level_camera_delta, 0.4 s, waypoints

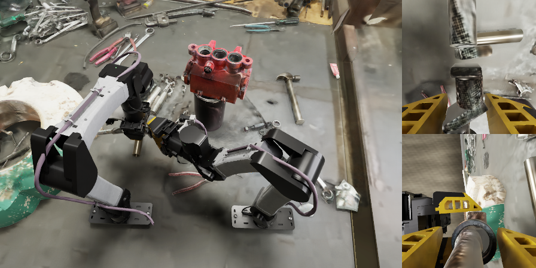R -148 671 413, -80 15 58, 10 99 -11, 57. L -196 685 422, -5 100 1, 11 0 99, 39. Camera 854, 0 86 51, 100 0 0

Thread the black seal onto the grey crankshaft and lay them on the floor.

R530500480500498500501 L492500502501499502461
